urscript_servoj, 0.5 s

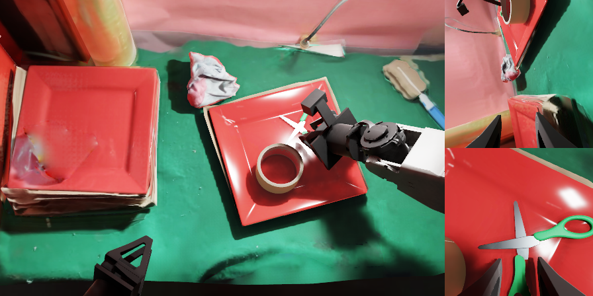R joints -46 -57 82 108 -66 -30 -11, 519 -135 36, 45 43 -78, 70 -72 0, 33. L joints -37 79 -29 -140 -49 31 -8, 284 172 143, 77 -50 -40, -31 25 -92, 31. Camera 166 49 946, 34 -1 -94, -3 -100 0
servoj([-0.8017, -1.0013, 1.4394, 1.8777, -1.1508, -0.5307, -0.1906]) # right
rq_move(162) # right
servoj([-0.6503, 1.3713, -0.5066, -2.4378, -0.8601, 0.5350, -0.1381]) # left
rq_move(167) # left

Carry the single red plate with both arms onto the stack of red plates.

servoj([-0.8175, -1.0289, 1.4146, 1.9370, -1.1878, -0.5729, -0.2062]) # right
rq_move(154) # right
servoj([-0.6523, 1.3708, -0.5077, -2.4381, -0.8540, 0.5330, -0.1368]) # left
